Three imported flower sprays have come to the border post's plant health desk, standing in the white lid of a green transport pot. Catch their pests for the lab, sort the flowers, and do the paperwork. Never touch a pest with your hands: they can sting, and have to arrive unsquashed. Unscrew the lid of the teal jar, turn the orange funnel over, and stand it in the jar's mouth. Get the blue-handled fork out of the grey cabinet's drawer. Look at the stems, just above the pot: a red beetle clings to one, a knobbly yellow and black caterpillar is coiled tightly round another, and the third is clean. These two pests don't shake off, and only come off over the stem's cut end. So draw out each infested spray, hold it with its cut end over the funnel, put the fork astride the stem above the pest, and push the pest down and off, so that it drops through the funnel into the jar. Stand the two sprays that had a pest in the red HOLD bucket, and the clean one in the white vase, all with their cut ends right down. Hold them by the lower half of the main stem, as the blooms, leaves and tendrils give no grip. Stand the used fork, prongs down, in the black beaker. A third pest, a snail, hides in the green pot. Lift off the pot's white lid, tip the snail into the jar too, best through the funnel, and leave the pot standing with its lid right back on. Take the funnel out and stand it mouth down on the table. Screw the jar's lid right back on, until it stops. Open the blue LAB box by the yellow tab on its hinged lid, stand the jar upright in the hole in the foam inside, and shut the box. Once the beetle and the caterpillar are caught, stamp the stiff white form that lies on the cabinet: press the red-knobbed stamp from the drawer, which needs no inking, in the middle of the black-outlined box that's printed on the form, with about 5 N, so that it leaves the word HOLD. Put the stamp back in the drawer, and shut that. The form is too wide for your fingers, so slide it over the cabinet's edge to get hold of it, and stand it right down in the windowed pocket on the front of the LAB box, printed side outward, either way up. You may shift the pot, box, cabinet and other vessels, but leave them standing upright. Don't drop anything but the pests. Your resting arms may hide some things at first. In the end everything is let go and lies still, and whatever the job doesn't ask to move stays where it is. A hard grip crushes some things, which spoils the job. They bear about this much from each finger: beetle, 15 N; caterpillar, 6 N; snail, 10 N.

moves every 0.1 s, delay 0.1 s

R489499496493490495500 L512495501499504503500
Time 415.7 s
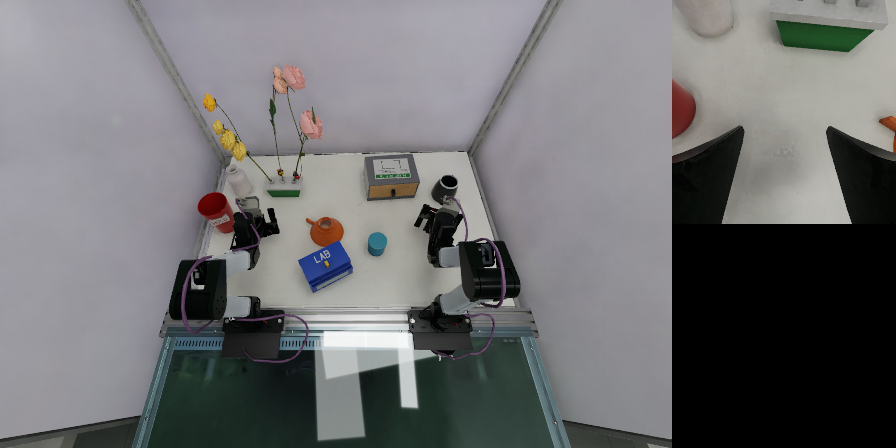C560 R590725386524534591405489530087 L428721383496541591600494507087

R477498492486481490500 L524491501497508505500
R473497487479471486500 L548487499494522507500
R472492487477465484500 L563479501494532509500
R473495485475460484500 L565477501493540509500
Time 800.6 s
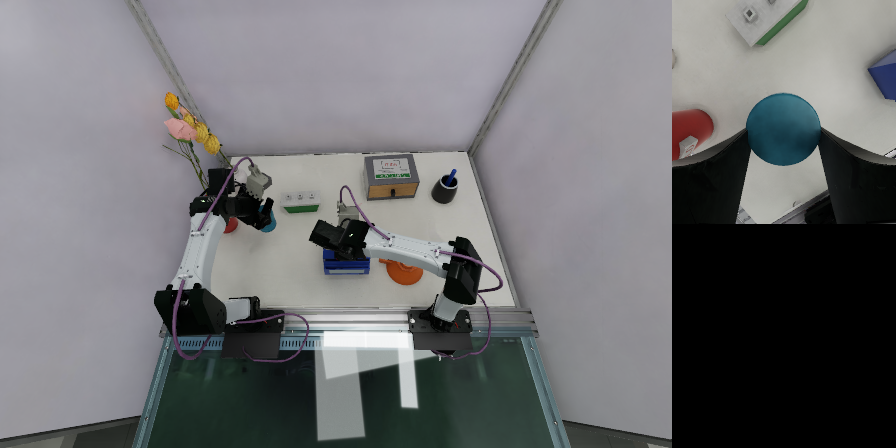C560 R505703342499584554400498501010 L438690367536577553582502443067

R505491523496499495500
R505491525496500495500
R505492527496500495500
R505493528496500495500
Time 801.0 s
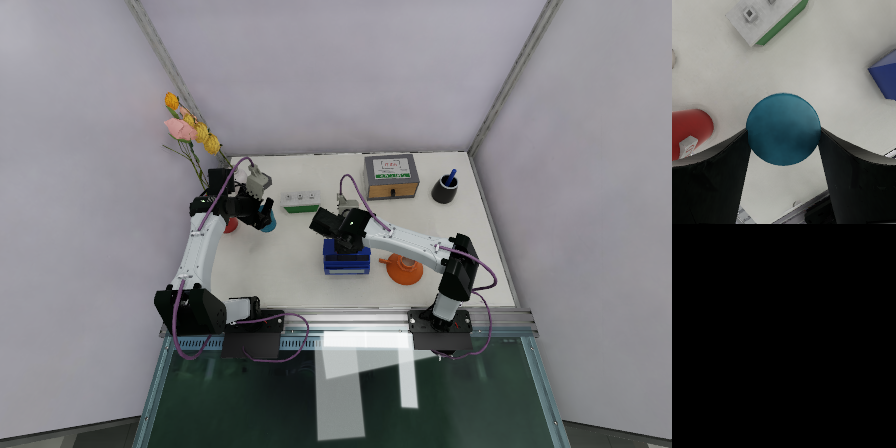C560 R506700344499588547400499501010 L438690367536577553582502443067

R505495528496499495500
R505496529496499495500
R505496530496500496500
R505498531496500496500
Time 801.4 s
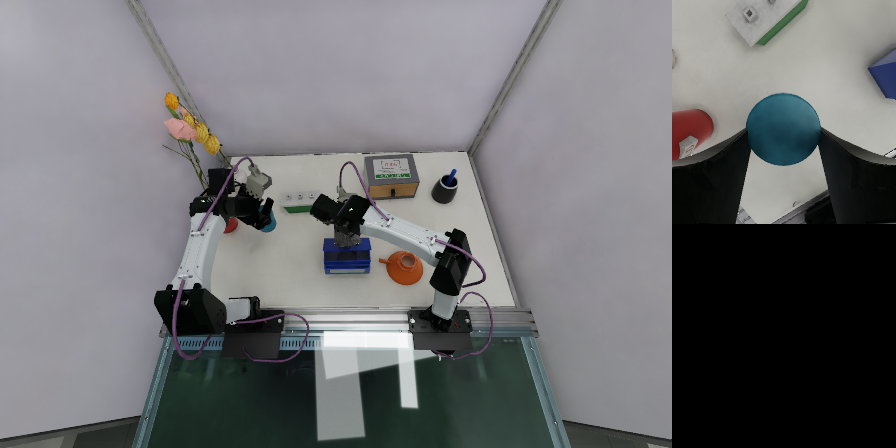C560 R506698348500592539400499501010 L438690367536577553582502443067

R505500531496500496500
R505501531495500496500
R504503532495500496500
R504504533495500497500
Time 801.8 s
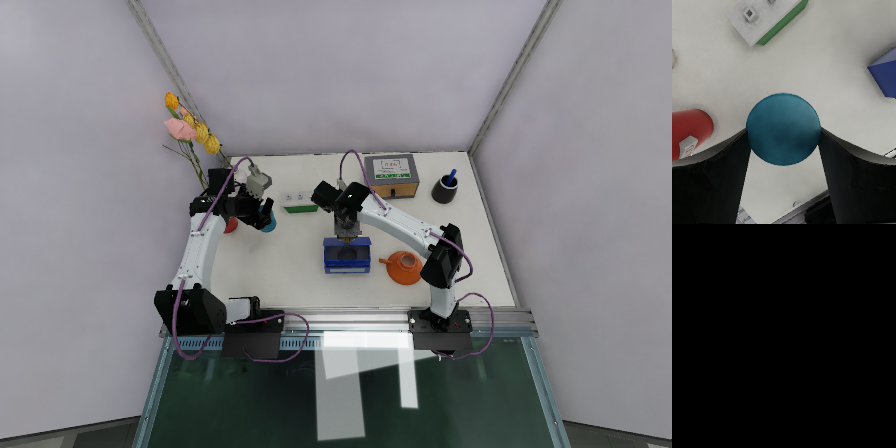C560 R506697351500595531400500501010 L438690367536577553582502443067

R504505528497499497500
R504506523500499497500
R504507520502499496500
R504507520503499496500
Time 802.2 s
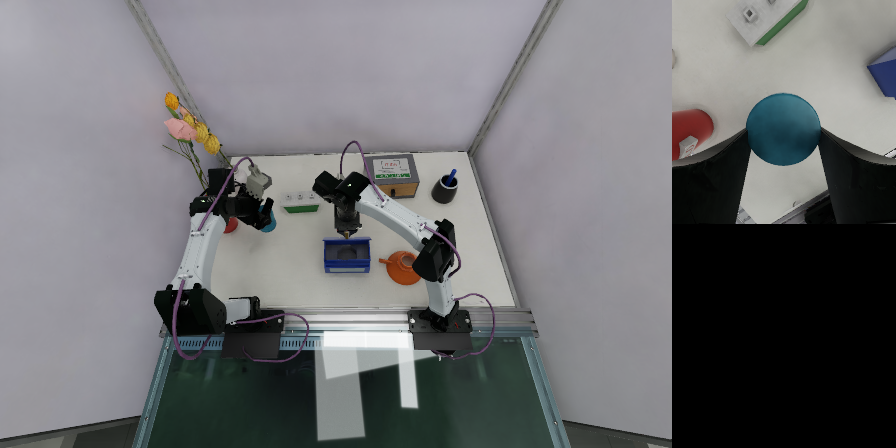C560 R506696354499597525400499501010 L438690367536577553582502443067

R499505523506501498500
R494502526509503499500
R494502526509503499500
R495502526509503499500
R496502527508503499500
R496502527508503499500
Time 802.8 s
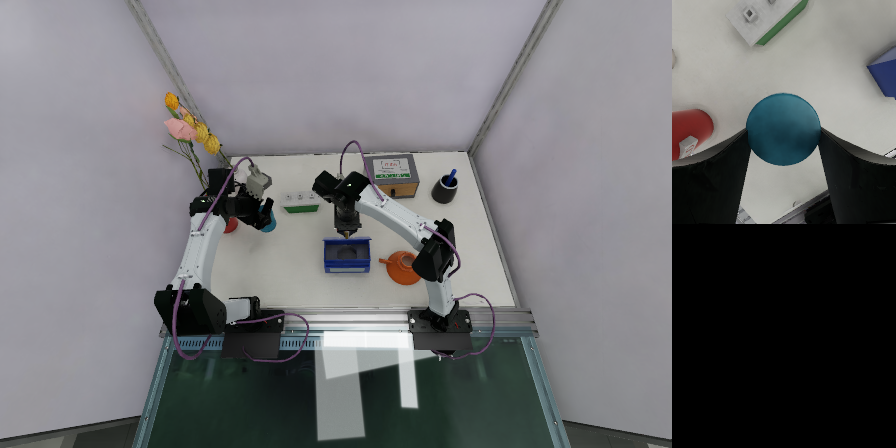C560 R506696354499597525400499501010 L438690367536577553582502443067

R496503527508503499500
R496502526509503500500
R496503526508503500500
R496503526508503500500
R496503526508503500500
R495503525508502500500
R495503525508502500500
R495503524508502500500
R495503524508502500500
R495502524508502500500
R495502524508502500500
R495503524508502500500
R495503524508502500500
R495503524508502500500
R495502524508502500500
R500500500500500500500
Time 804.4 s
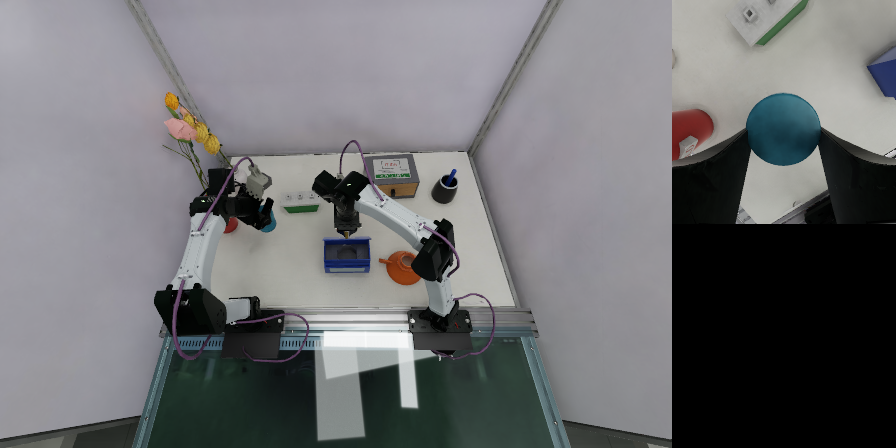C560 R506696355500597526400500501010 L438690367536577553582502443067

R500500500
hold
hold
R500500499500500500500
R500500500
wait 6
R497500508500499502500
R493501516500497503500
R493502521500497503500
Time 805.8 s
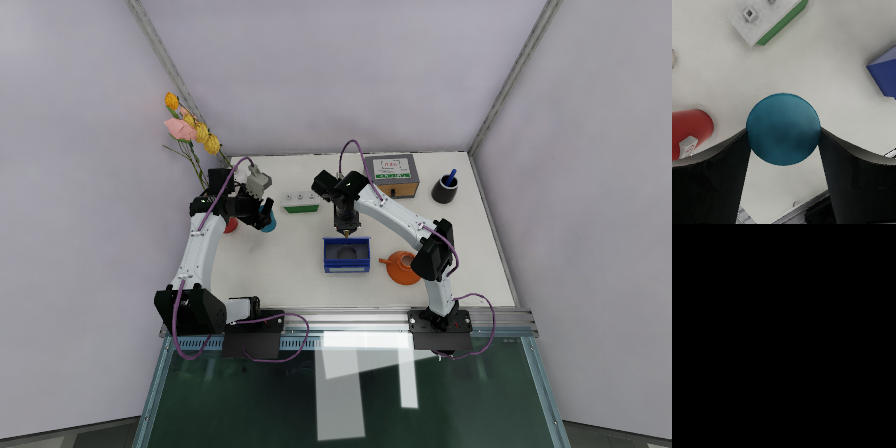C560 R506696356500596527400500501010 L438690367536577553582502443067

R494503524501497503500
R494506523501498502500
R494508522
R495510523
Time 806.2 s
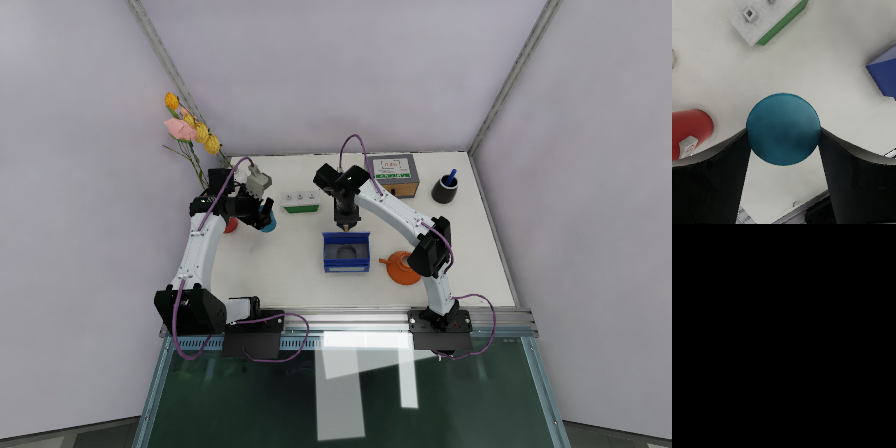C560 R505696361498596527400498501010 L438690367536577553582502443067

R495512523
R495514522
R495515521
R495513516
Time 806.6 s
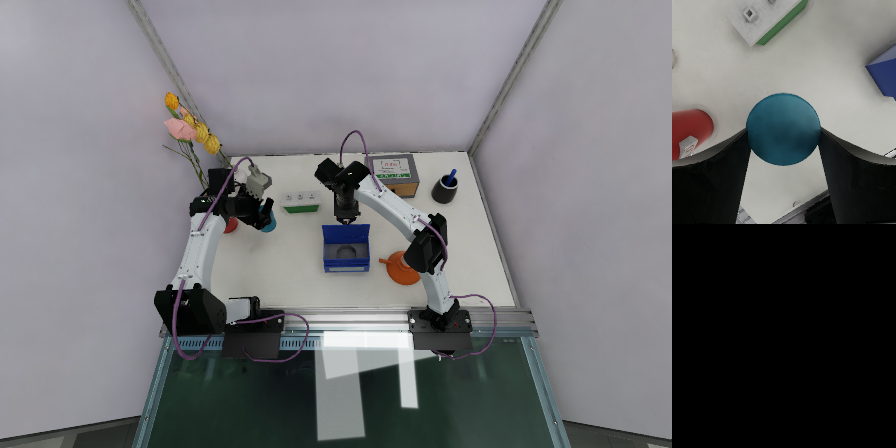C560 R505697366498596528400497501010 L438690367536577553582502443067

R495511509
R496508503499497500500
R496508503
R499507500499498499500
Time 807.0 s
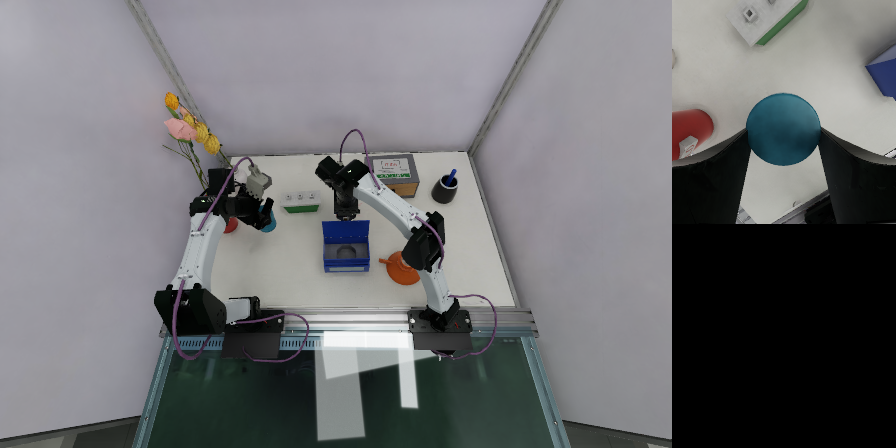C560 R505698369498596528400497501010 L438690367536577553582502443067

R501507497499499497500
R501507497499499497500
R502507498499499497500
R503507499499499497500
R503507499499499497500
R503507499499499497500
R503507499499499497500
R503507499
R503507499
R503507499
R503507499
R503507498
R503506498
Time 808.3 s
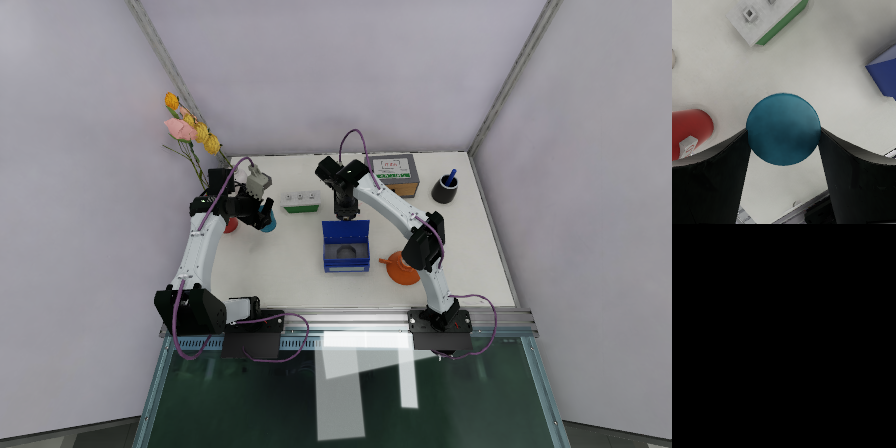C560 R505698369498596529400497500010 L438690367536577553582502443067

R503506498
R503506498498501498530
R503506498498501498530
R502504498498501499522
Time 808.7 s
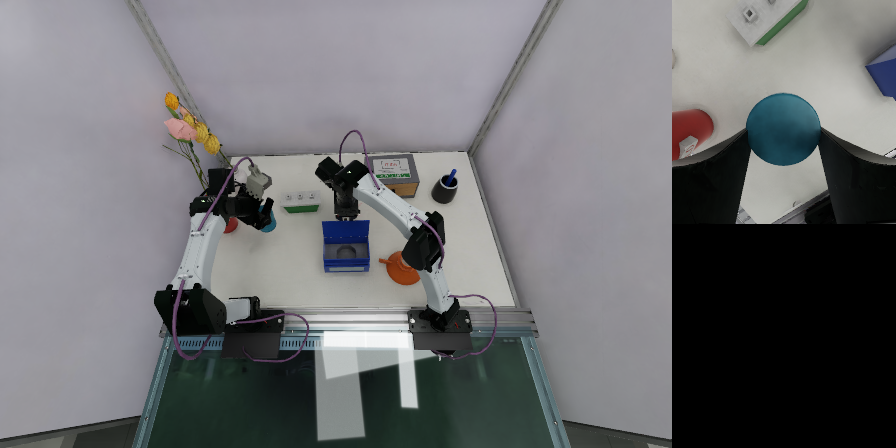C560 R505700369499596528400499500028 L438690367536577553582502443067

hold
R500496499
R500495500
R500495499
R503491508502500499500
R505488516505500497500
R504481522508501498500
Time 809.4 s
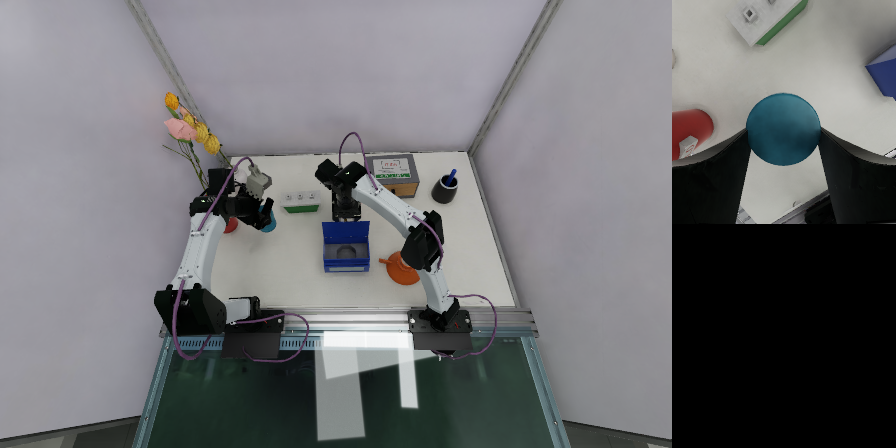C560 R506701369501596527400501500040 L438690367536577553582502443067

R503474523510500499500
R502462520516499501500
R500453517520499502500
R510456515519499502500
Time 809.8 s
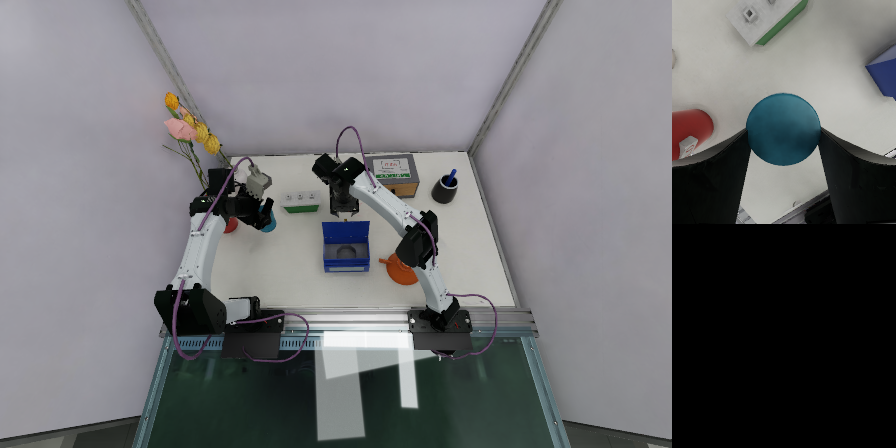C560 R505698375502593536400503500040 L438690367536577553582502443067

R519452517519501504500
R530452512514499507500
R539454508509498508500
R550459510507499508500
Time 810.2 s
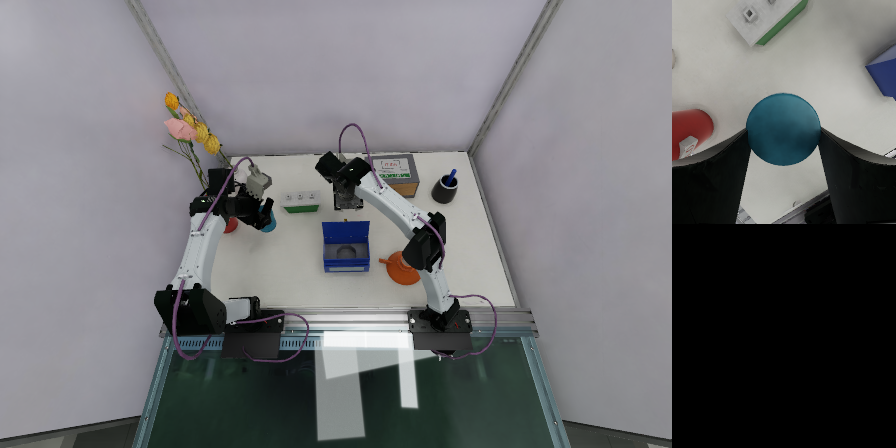C560 R510693378504589545400504500040 L438690367536577553582502443067

R554463509505498507500
R554467507505495508500
R553467505506491509500
R558474498509486511512
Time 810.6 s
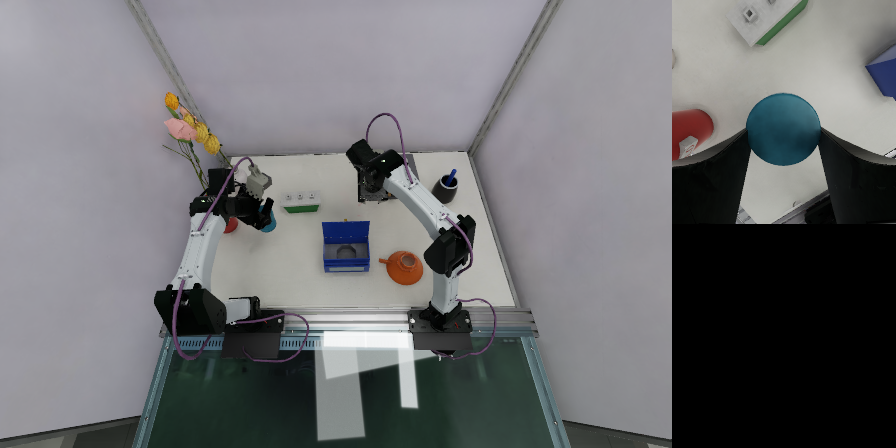C560 R529688381504589546400503503040 L438690367536577553582502443067

R562479492513483512512
R564481489519479511517
R561476495525477510509
R551473504528477507506
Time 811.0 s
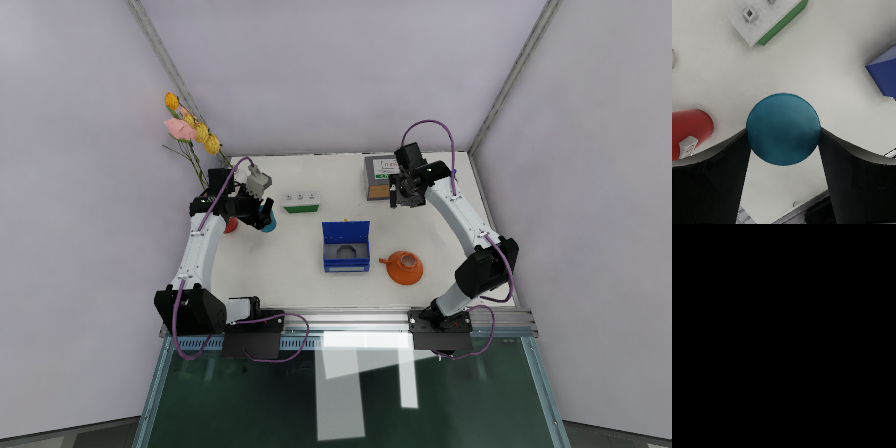C560 R555689376496588548400497496056 L438690367536577553582502443067

R544474509528477503500
R530476511523479501500
R521478510519482501500
R507477510515485501500
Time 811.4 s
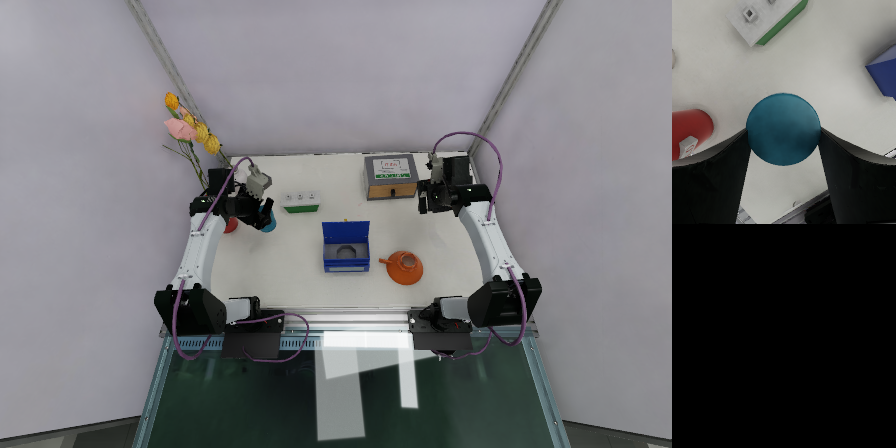C560 R573688374488578561401498484059 L438690367536577553582502443067

R498479508513488502500
R491479507511490502500
R490479505510493503500
R491477505509495503500
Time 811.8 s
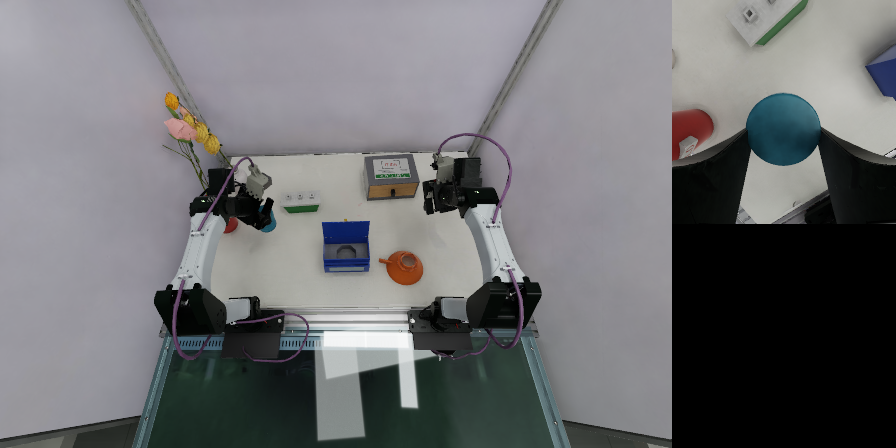C560 R576688375485576563402499478059 L438690367536577553582502443067

R493477505508497503500
R493477504508497503500
R493477504508497503500
R493477504508497503500
R493477504508497503500
R492477504508497503500
R493478504507497503500
R493480505507497502500
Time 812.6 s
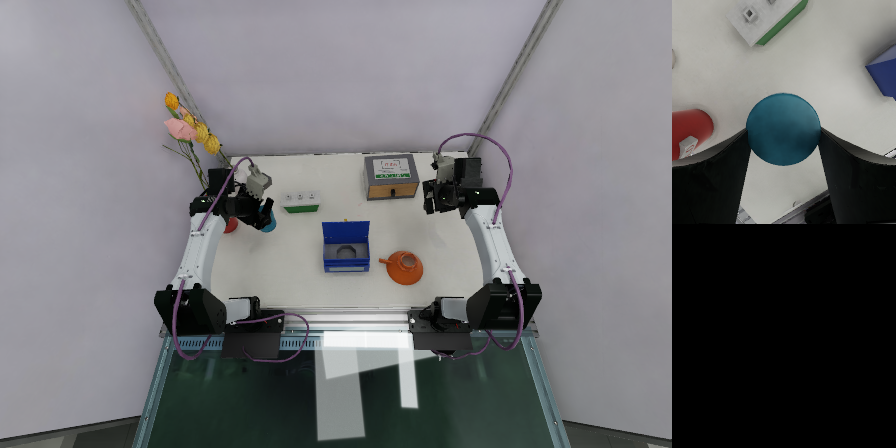C560 R576687375484575565403499477059 L438690367536577553582502443067

R494484505505497502500
R495486504505498502500
R495486504505498502500
R495486504505498502500
R495486504505498502500
R495486504505498502500
R495486504505498502500
R495487504504498501500
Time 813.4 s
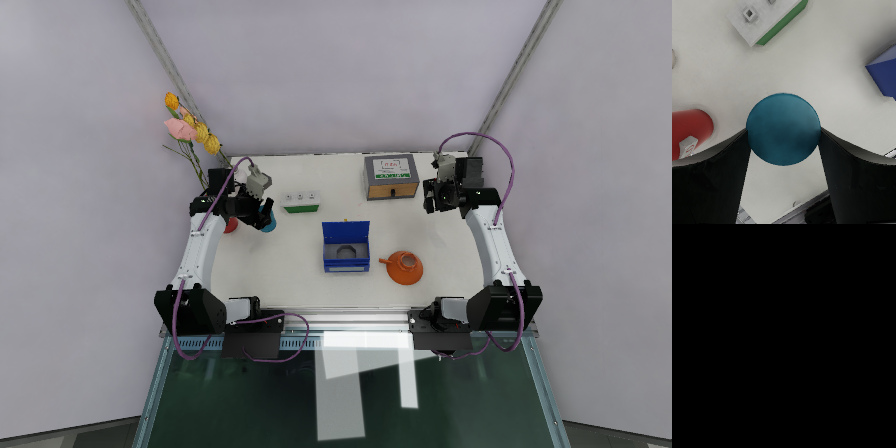C560 R576685376483574565403499477059 L438690367536577553582502443067

R496487504504498501500
R497490504503499501500
R498495502
R498496502
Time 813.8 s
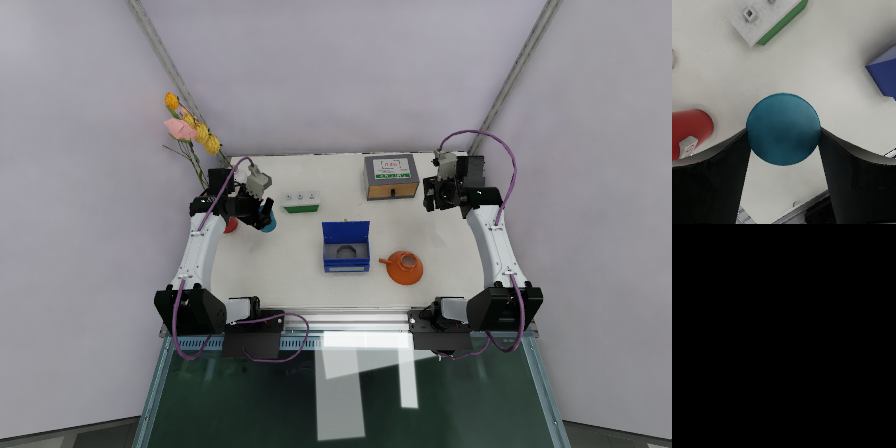C560 R575683376482572567403499476059 L438690367536577553582502443067

R498496502
R498496502
R498496502
R498496502
R498497501
R499498501
hold
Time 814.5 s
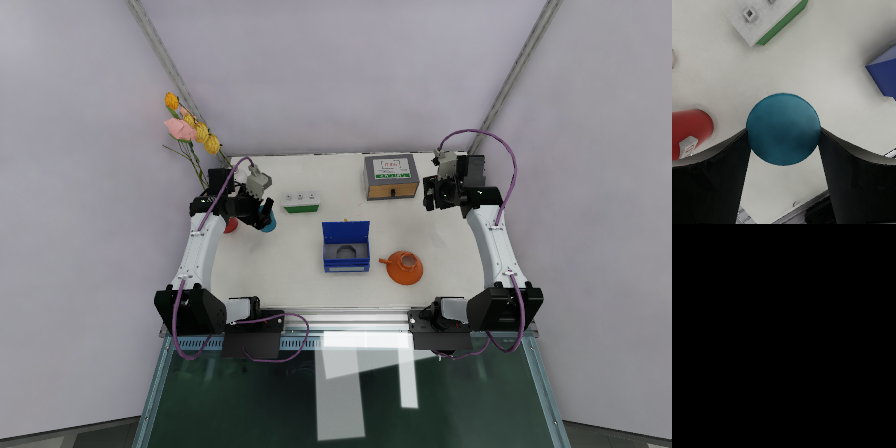C560 R575682376482571568403499475059 L438690367536577553582502443067

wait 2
L510492494499498500490
L521485488499496500490
L536477480500493500490
L544469474501489500490
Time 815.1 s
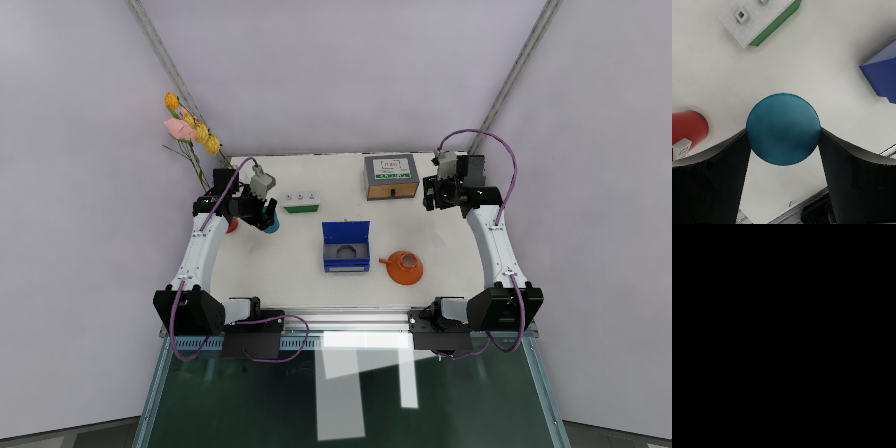C560 R574682377481571568403499475059 L443689365536578552581501442067

L545464471501484500490
L542464471501480499490
L539470473499476500490
L537475474498474501490
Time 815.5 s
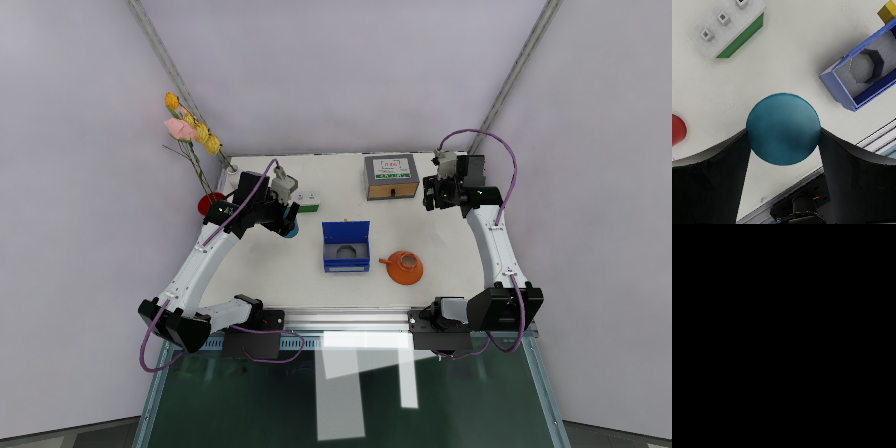C560 R574682377481571568403499475059 L462679355536576554582501443067

L538478476498472502490
L540482480499470503490
L543491485500467503490
L545497488502466504490
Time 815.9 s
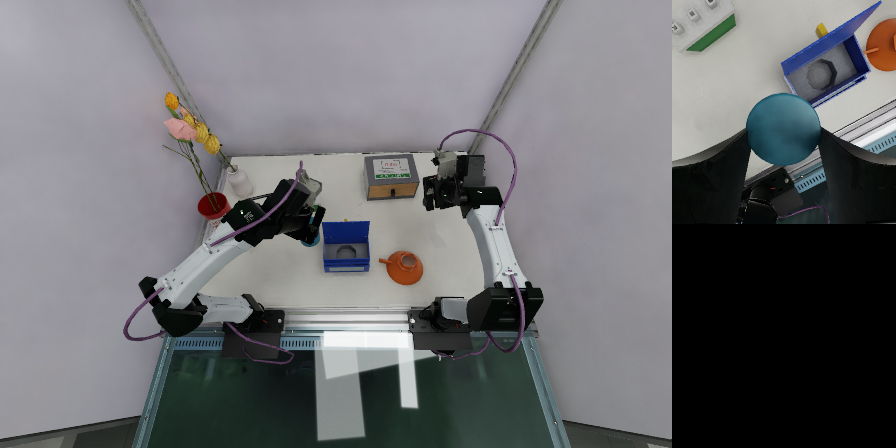C560 R574682377481571568403499475059 L481672344530578555589498454067

L545507497504464503490
L545515504505463503490
L537520511506465503490
L531520514507468503490
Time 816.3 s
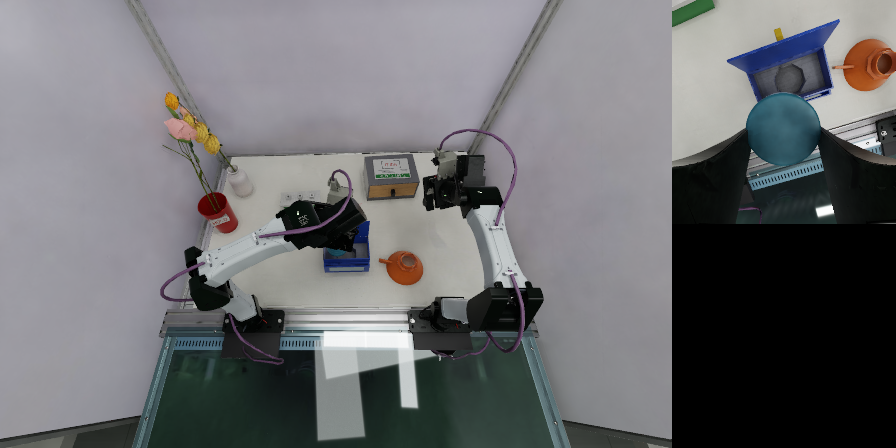C560 R574682377481571568403499475059 L501676338515580558597499475067

L510520522508475502490
L493519527509481502490
L484517525507488501490
L485518521505493501490
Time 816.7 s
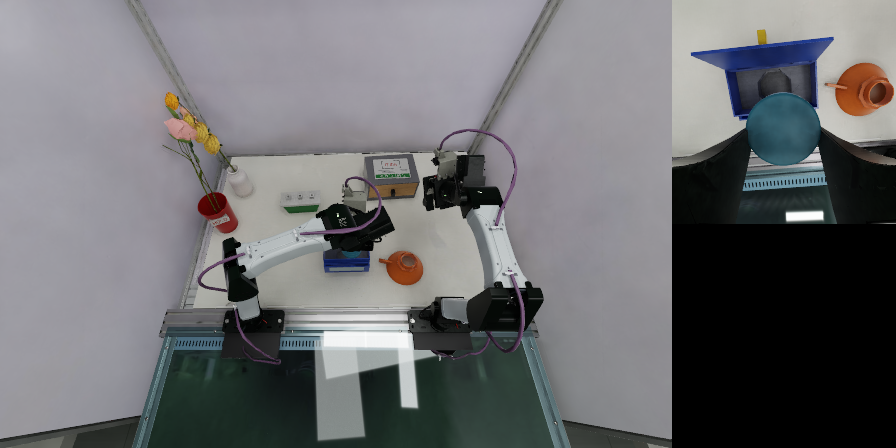C560 R574682377481571568403499475059 L509685341503580559600500495067

L488511519505495500490
L492505516506497499490
L493502515506498499490
L491504514505498500490
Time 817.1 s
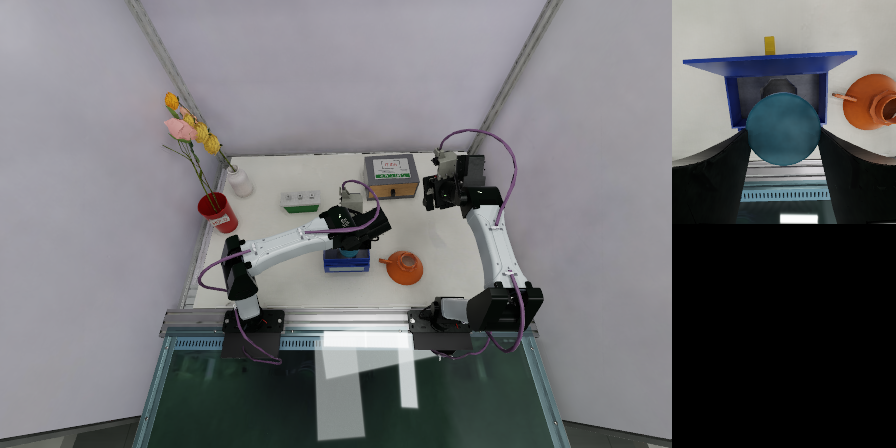C560 R574682377481571568403499475059 L508692345501580560600500499067

L490501512505498501490
L490497510504499501490
L490494507504499501490
L489493506504499502490
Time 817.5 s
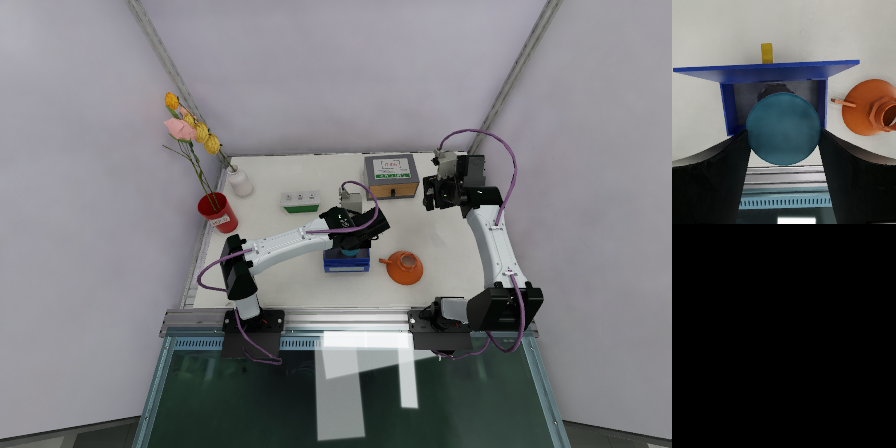C560 R574682377481571568403499475059 L509694347502580560600499499067

L488493505505498503490
L488492504506497503490
L487492504506497503490
L487492505505497503490
L486492506505497503490
L486492506505497503490
L487492505505497503490
L487492505505497503490
L487492505505497503490
L487492505505497503490
L487492505505497503490
L487493504505498504490
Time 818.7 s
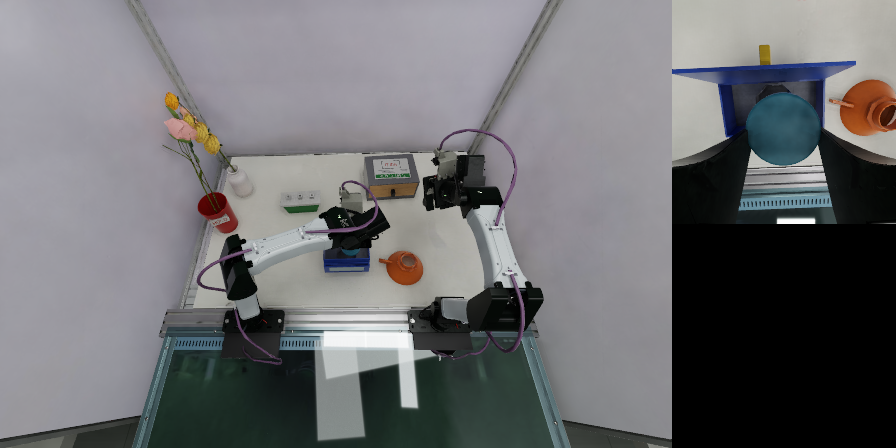C560 R574682377481571568403499475059 L509693347502579561600498499067

L489494504505498503490
L491497503503498503490
L493501502502499503490
L494503501501499503490
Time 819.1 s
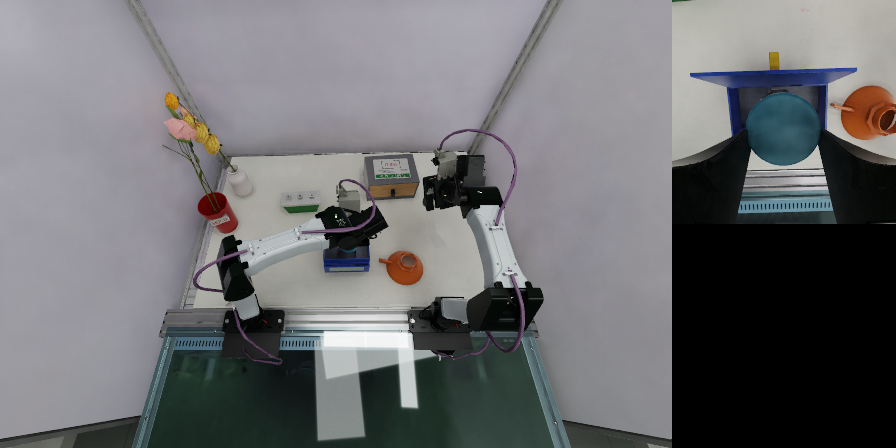C560 R574682377481571568403499475059 L507691348501577563600498501067

L495503501501499503490
L496502501501499503490
L496502501501499503490
L496502501
L496502502
L496502502
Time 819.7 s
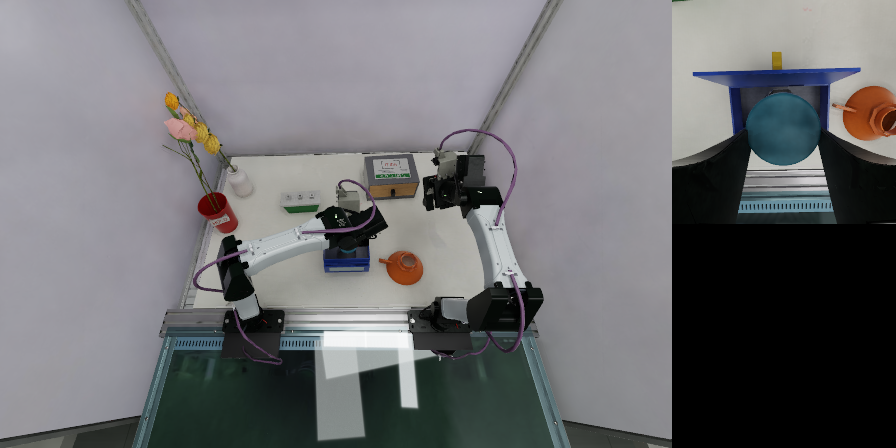C560 R574682377481571568403499475059 L507691348500577563600499501067

L497502502
L498502501
L498502501
L498502501
L498502501
L498502501
L498502501
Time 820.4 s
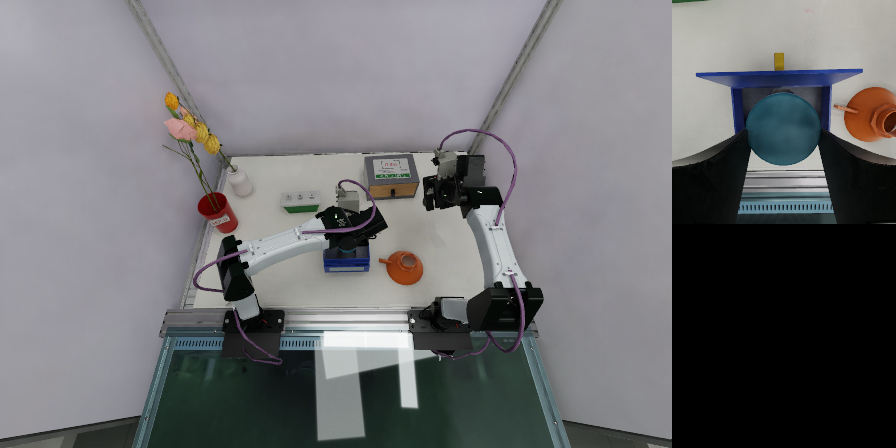C560 R574682377481571568403499475059 L506691348499577564600500501067

L499502501
L499502501
L500502501
L500502501
L500502500
L499508499501500501490
L499513498502500502490
L498523499501500505490
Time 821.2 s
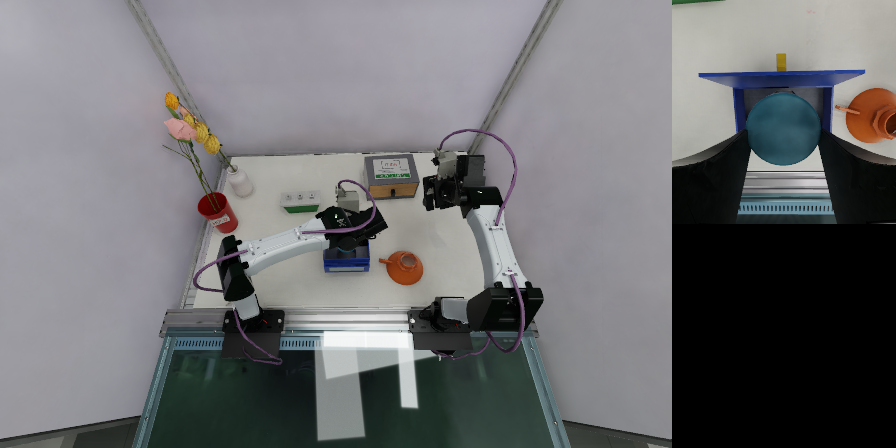C560 R574682377481571568403499475059 L505692348498577564600501502067

L501528500501500505490
L505523501501500506490
L505522502501500509490
L506524502501500512490
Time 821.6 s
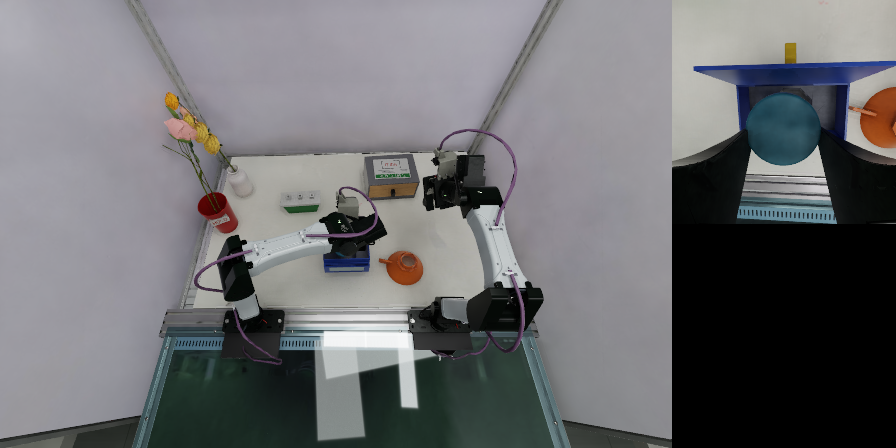C560 R574682377481571568403499475059 L504697347494576564600507502067

L506527502500500514490
L506528502500500512490
L505530503501500509490
L503526502501500506490
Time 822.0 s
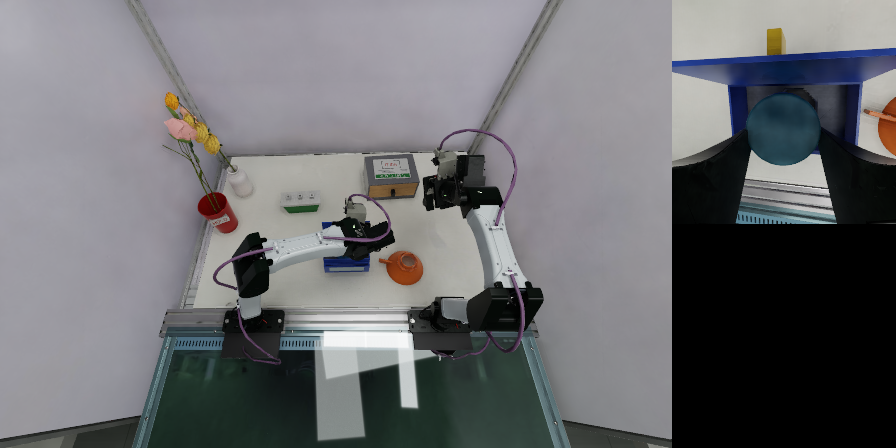C560 R574682377481571568403499475059 L505706347485576564598518502067

L503524502501500504490
L511519500499501500490
L520515498497501497490
L515514499497500495490
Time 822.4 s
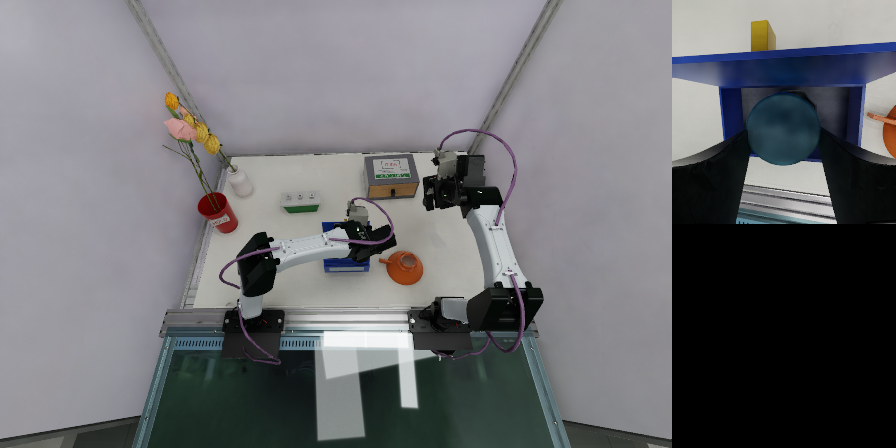C560 R574682377481571568403499475059 L506709348484575564598519502067

L509513499497500493490
L504514499497501490490
L498516497497503489490
L498511497497503487490
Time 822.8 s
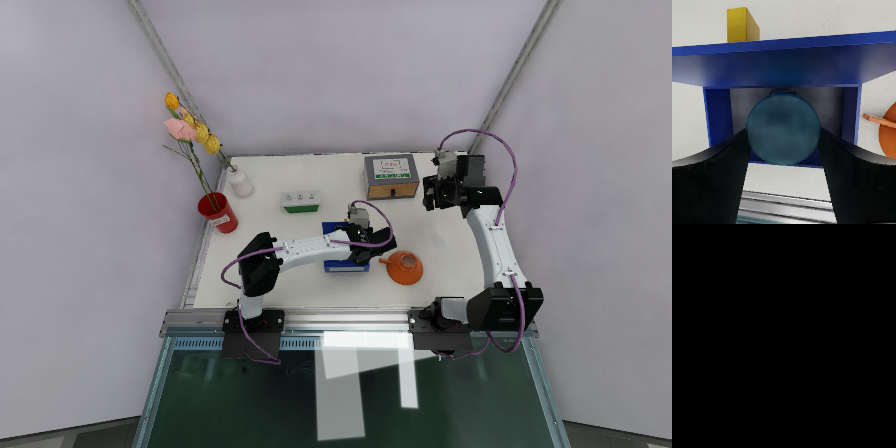C560 R574682377481571568403499475059 L507713348487575565599515502067

L498506499497503486490
L499508499497503490490
L500513499497503493490
L501514498497503497490
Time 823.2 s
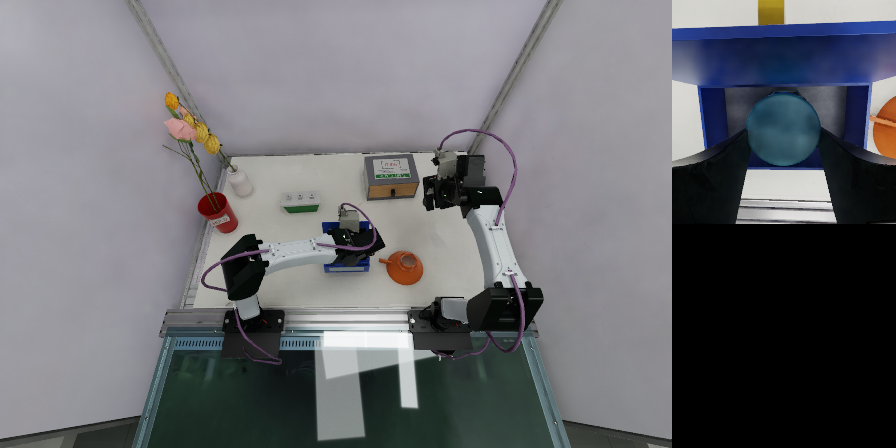C560 R574682377481571568403499475059 L505715347496576565600503502067

L501514498497503498490
L501509498497502499490
L501507498497502499490
L501507498496502499490
